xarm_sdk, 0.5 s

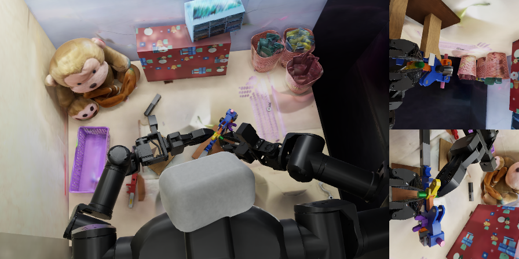R 380 -108 150, 53 52 -67, 73 -69 5, 14. L 410 -66 146, 25 -95 -16, 10 -14 99, 13. Camera 6 15 1266, 35 -2 -93, -10 -99 -2
right.set_servo_cartesian([379.9, -108.2, 150.0, 176.1, -47.6, 49.5])
right.set_gripper_position(125)
left.set_servo_cartesian([409.7, -65.6, 145.7, 99.1, 3.4, 15.5])
left.set_gripper_position(121)

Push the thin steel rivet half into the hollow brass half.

right.set_servo_cartesian([382.1, -104.9, 150.6, 176.1, -47.7, 49.5])
right.set_gripper_position(0)
left.set_servo_cartesian([406.2, -69.2, 145.8, 99.0, 3.4, 15.3])
left.set_gripper_position(0)
